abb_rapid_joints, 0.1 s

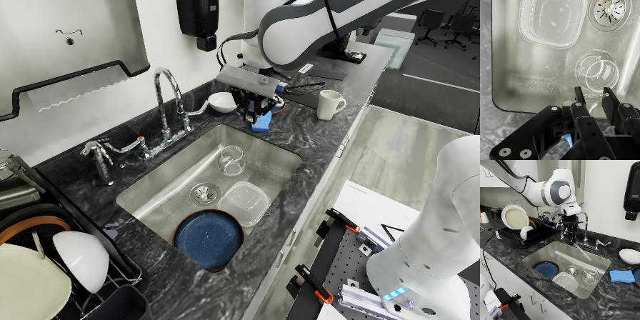R joints 20 -10 -23 -133 -13 130 82, 510 -47 192, 11 -9 -99, 98 19 9, 25. Camera 203 456 543, 42 -63 -66, -81 -59 5
MoveAbsJ [20.0,-10.0,-22.7,-133.0,-12.6,129.5,82.3], vmax, fine, tool0;
g_MoveTo 25.0;

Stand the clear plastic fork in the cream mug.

MoveAbsJ [15.5,-12.0,-28.5,-130.0,-6.1,125.4,79.3], vmax, fine, tool0;
g_MoveTo 0.0;
